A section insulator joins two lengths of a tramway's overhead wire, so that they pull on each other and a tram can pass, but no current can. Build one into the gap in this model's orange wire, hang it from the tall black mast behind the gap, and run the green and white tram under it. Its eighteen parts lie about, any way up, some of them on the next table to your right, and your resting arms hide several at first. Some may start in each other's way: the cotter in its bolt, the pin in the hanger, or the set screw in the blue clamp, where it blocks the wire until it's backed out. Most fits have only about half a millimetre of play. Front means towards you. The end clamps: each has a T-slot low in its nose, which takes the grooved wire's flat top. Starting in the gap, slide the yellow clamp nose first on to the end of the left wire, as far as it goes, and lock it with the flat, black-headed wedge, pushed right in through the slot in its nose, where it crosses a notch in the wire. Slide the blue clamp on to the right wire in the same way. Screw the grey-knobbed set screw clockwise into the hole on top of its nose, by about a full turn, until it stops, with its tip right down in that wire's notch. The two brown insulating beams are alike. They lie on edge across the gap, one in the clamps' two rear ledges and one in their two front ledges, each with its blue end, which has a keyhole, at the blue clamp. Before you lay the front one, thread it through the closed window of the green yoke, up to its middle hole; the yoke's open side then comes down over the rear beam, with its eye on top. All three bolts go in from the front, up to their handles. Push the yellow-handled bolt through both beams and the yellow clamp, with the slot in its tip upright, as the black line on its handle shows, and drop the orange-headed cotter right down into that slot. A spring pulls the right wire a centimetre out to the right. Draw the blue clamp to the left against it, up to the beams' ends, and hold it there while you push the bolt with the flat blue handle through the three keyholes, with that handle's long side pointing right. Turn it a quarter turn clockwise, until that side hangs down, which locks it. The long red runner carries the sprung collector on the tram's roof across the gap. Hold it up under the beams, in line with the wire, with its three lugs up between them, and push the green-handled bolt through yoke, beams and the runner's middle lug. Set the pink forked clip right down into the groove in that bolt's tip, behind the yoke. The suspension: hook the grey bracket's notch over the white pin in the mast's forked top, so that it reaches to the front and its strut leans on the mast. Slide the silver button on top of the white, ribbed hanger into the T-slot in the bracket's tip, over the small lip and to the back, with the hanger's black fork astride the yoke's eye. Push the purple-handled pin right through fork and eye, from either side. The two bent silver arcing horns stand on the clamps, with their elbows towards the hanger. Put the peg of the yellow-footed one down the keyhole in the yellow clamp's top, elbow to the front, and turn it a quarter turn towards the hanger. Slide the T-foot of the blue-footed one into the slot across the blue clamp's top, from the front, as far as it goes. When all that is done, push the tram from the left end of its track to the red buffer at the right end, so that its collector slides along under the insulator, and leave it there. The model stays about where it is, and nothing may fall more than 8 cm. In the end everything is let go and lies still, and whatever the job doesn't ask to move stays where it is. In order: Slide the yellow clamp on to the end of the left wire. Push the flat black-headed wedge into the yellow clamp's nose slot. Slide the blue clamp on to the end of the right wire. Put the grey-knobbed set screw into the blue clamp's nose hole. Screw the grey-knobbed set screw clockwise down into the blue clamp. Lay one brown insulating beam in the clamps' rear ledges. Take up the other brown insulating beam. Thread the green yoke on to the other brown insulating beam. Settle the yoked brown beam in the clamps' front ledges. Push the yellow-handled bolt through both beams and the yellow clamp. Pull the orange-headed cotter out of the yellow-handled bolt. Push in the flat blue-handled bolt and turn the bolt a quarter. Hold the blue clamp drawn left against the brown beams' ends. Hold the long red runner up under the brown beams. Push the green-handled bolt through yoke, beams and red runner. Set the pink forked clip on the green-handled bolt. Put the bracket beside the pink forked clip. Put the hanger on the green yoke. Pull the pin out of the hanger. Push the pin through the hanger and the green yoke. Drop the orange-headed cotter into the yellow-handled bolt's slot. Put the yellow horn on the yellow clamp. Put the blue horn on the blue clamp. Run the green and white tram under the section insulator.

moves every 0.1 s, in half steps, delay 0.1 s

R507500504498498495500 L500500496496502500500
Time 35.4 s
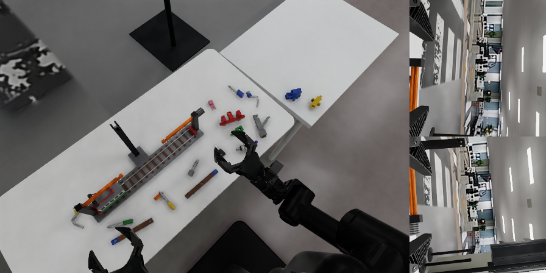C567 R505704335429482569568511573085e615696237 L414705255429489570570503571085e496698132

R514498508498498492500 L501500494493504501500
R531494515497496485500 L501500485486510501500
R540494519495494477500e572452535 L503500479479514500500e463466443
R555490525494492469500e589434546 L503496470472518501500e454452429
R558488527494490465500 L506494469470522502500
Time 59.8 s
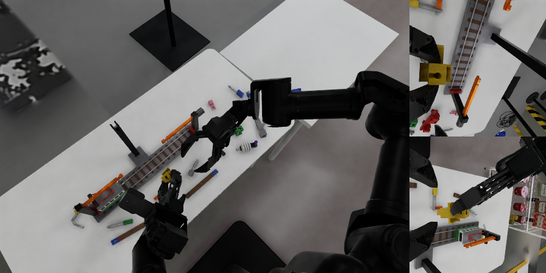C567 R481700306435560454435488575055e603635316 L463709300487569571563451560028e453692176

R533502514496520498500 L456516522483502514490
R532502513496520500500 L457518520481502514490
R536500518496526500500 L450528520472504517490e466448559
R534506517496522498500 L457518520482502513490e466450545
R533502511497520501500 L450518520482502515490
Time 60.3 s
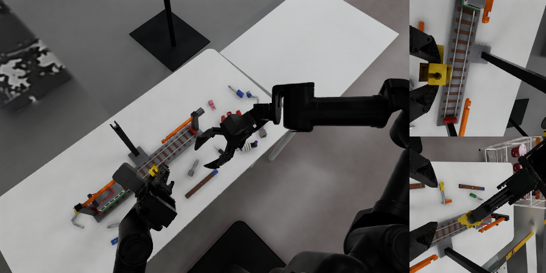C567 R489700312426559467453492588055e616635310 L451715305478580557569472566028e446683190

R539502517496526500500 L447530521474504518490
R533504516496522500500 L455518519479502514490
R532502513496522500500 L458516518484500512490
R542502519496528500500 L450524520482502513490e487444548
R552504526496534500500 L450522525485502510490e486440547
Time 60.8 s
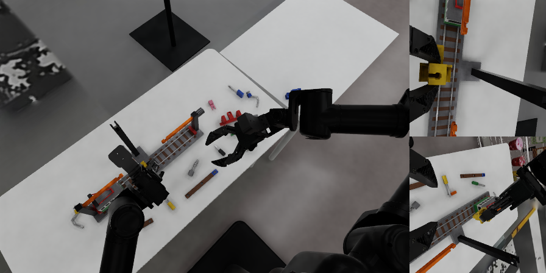C567 R497700316420557481473494596055e627635303 L439720310470585543573491568028e443674201

R549502522495534502500 L447512526491500509490
R546502521494530499500 L464512519494500503490
R539502517494526499500 L477510513
R529500514497520501500 L484506509
R518500505497510501500 L493504505
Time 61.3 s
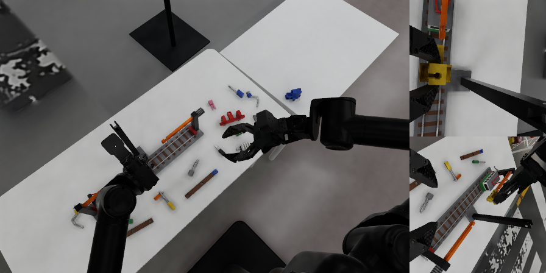C567 R508700322418557499498499600055e637635292 L430723314466586538573498568028e442665208

R516502504498510499500 L498502504e490484501
R517502507498512499500 L500504504e490482501
R517502507498510499500 L492502502
R515502506498508499500 L493502501
R513502505500508500500 L497502501
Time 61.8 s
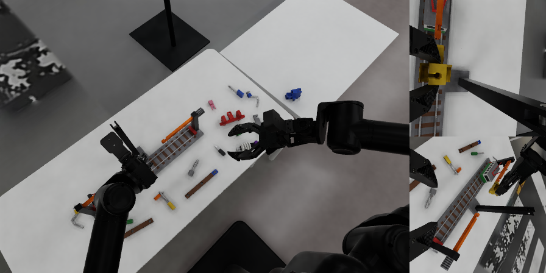C567 R512700324418557507509500600055e640635288 L429724316466586538573498568028e441662209

R512500507499508502500
R513502505497510501500
R510502503498506499500 Le492488498
R504502497 Le492488498
L496500500
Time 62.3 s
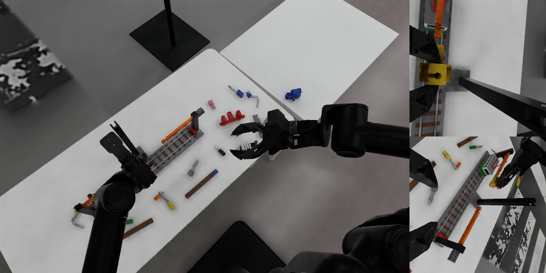C567 R515701326419557512515501599055e642635285 L429724316467586538573498568028e441661209

hold
hold
hold
hold
hold
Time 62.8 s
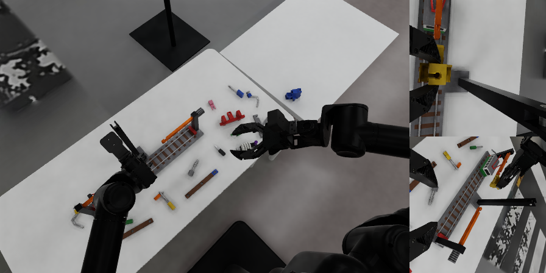C567 R515701326419557512515501599055e642635285 L429724316466586538573499568028e441660209

hold
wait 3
L499500497
L497500496502500501490
L496500495
L497502494501500503490
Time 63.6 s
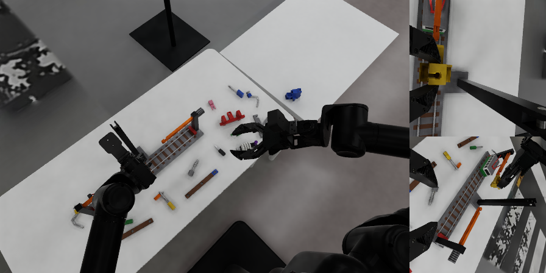C567 R515701325419557512515501599055e642635285 L428724316466586539573498568028e440660209

L498504492
L498504492
L494504490e489492492
L494504490e489490492
L492500493
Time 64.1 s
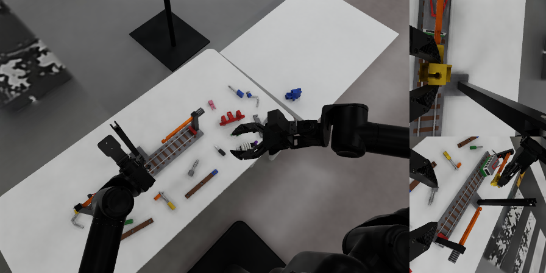C567 R515701325419557512515501599055e642635285 L427724314465585539573499569028e439660207

L494498494
L494498494
L494500494
hold
hold
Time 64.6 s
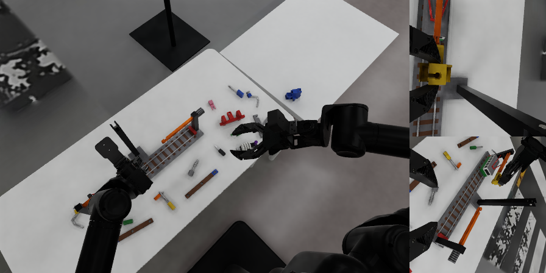C567 R515701325419557512515501599055e642635285 L425724312465585539573499568028e437659205

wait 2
L499500497
L497500494
L493502492
L490502490
L490500490
L490500490
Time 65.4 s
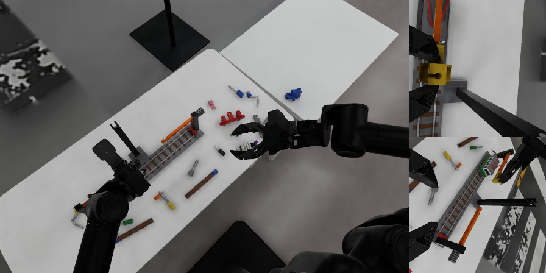C567 R515701325419557512515501599055e642635285 L423724311465585538573499568028e436659204

L495500493
L495502493
L493502492
L494502494
L496500495
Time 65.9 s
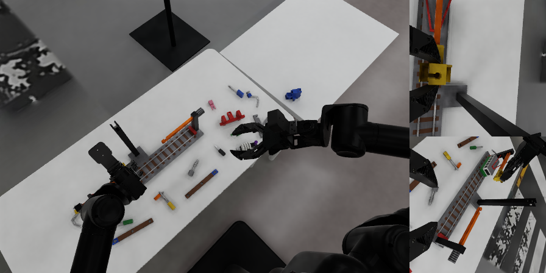C567 R515701325419557512515501599055e642635285 L421724309465585539573499568028e435659202

L496500495
L496500495
L496502495
L497502496
L497502496
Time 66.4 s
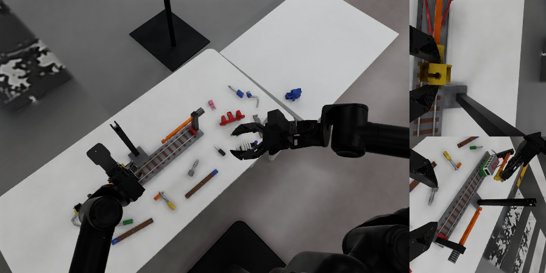C567 R515701325419557512515501599055e642635285 L420724308465585539573499568028e434659201

L497502496
L497502496
L497502496
L497502496
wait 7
L501502498
hold
L501502498500500500514
L501502498500500500511
L501502498500500500510
L504500502500500500505
L504500505
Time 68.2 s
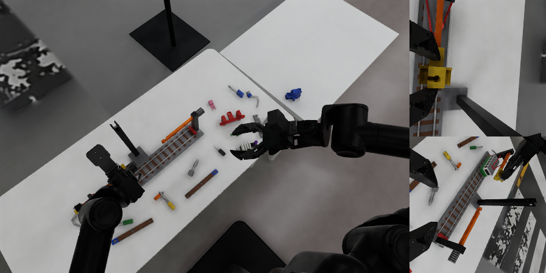C567 R515701325419557512515501599055e642635285 L420725307465585539573499568037e434659200

L504500505
L504500505
L503498504
L505492498
L506484494
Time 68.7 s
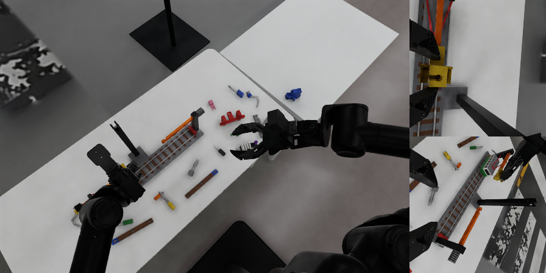C567 R515701325419557512515501599055e642635285 L420724307465585539573499568038e434659200

L511472488
L513464484
L511468488
L508476490
L503486495
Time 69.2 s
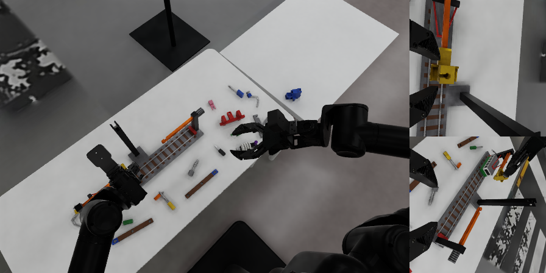C567 R515701325419557512515501599055e642635285 L423718305465585539573499568038e432658198

L500494500
hold
hold
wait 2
R501510503498506499475 L500494488503504499500
R500522504499510497475 L502490476506508501500
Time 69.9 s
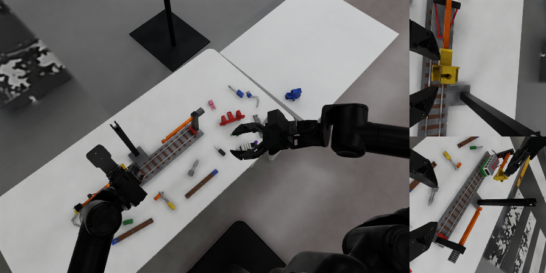C567 R515701326419557513516501599054e642635285 L423717304465585539573499568038e432658196

R501544503497514494479 L504488452509512505500
R502560501493518492490 L511488435511518506500
R503546499494514494500 L510492453508514502500
R504546502494514494500 L510490453507514504500
R502556508495520493500 L511486442509518505500
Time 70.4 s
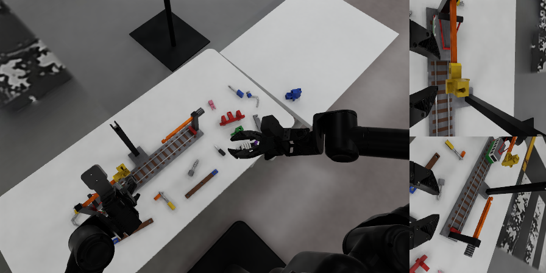C567 R516710328424561522529503596031e639636289 L423714293467581549580497560038e426658179

R504570505494522490500 L505486425511518506500
R505570503493522492500 L510484428511520504500
R505570503493522492500 L513486427511520504500
R505572503492522489500 L511484426511520506500
R503544499495512493500 L512492454505512503500
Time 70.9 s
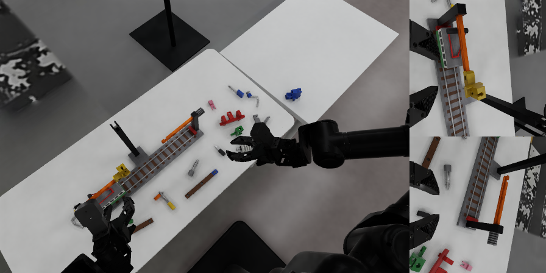C567 R517726330434567534549504587031e633637297 L424709276472573562589495546038e424654156

R504544502497512494500 L509492455507512504500
R507556508495520493500 L508488443511516506500
R507570504491522491500 L504488422511518506500
R506546501495512493500 L511492456505512503500
R504544502497510494500 L507494454505510503500
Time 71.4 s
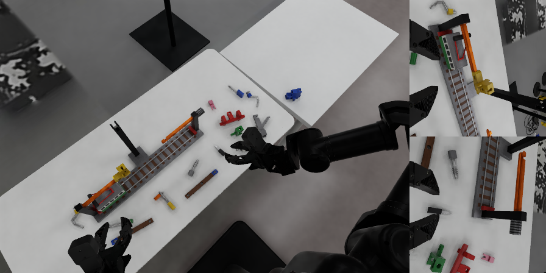C567 R517738332443572540561505579031e623639305 L425706262477567571594496533038e428645135

R502552508497516494500 L511486442510516503500
R502560505497516494500 L505490428509516505500
R504542502497510494500 L510498453504512502500
R504534502497506496500 L510502460502508501500
R502530505499506497500 L509496464504510502500
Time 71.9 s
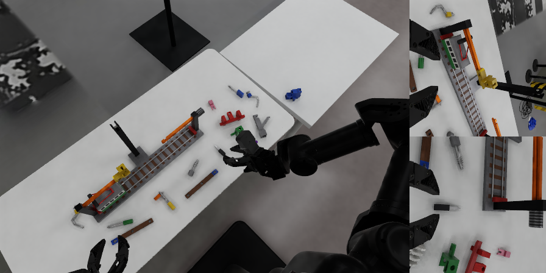C567 R517748333451575543570504572031e614642311 L426702251484561578597498522038e435633120

R503530504497506496500 L505500462504508502500
R501524503 L506500469504506500500
R500518504501504498500 L507502474503506499500
R501516503 L506504481
R501514498 L504502484500504500500
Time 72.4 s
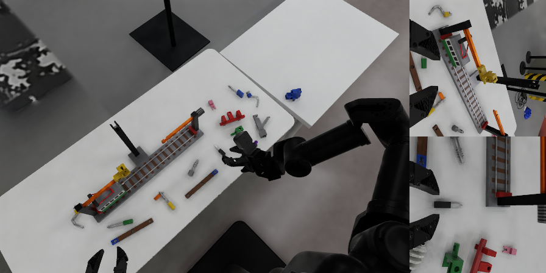C567 R517753335454576545573503569031e609644313 L426701244487557581599499516038e440625114

R500514500 L506502485
R499512502 L502502483502504501500
R499512502 L505502482
R500510500 L504504484
R499508497 L507504492
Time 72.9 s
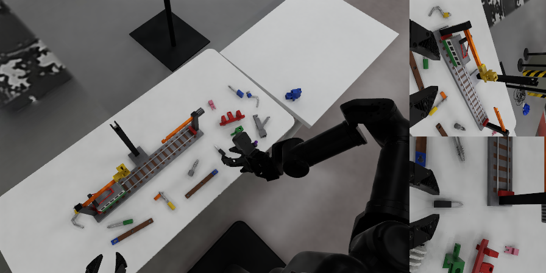C567 R517755335454576545573503568031e607645313 L426700240489556582599500514038e443622112

R501504498 L505504498
L504504497
L504504497
L504504497
hold
hold
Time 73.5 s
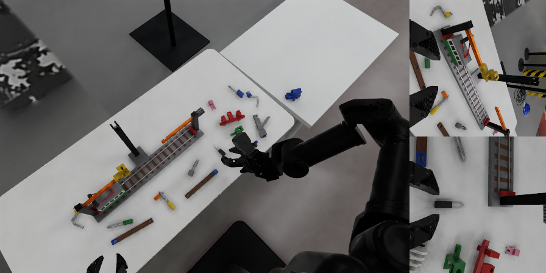C567 R517756335454576545573503568031e607645313 L427700240489556582599499513038e443622112

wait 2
R497510501499502497500
R494518503
R489526508500502496500
R489532512
R486528513
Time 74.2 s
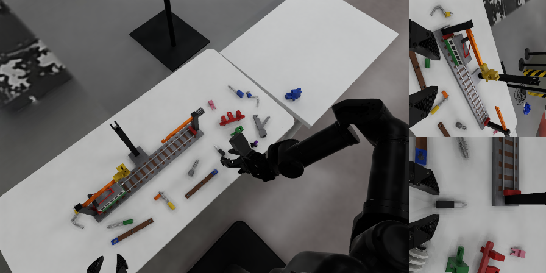C567 R516760335457578545574502567031e603647314 L427700240489556582599499513038e443622112

R492524511
R493516508
R494510506
R495502504501500498469
R496498503501500498469
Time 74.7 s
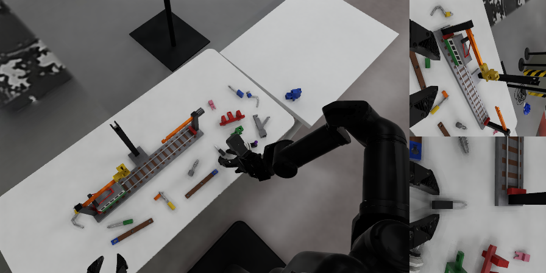C567 R514765337457578545574501567028e598649315 L427700240489556582599499513038e443622112

R496496503502500501476
R496496503502500501488
R499498502500500500488
R499500502500500500488
R499492502
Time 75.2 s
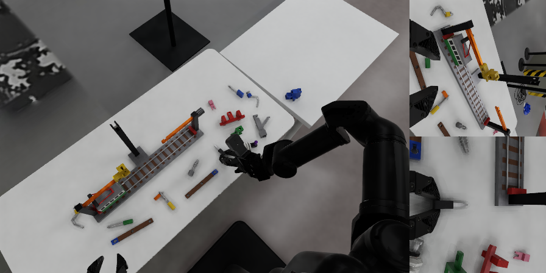C567 R514765337458578546574500567013e598649315 L427700240489556582599499513038e443622112

R499488502
R500476500
R503468499
R504458497
R505454496
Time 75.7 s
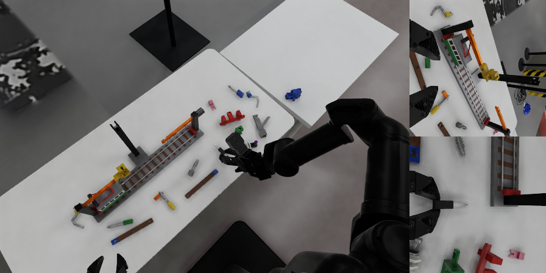C567 R514760337458578546574500567013e600647315 L427700240489556582599499513038e443622112

R502460496
R502470496
R503484499
R502494501
hold
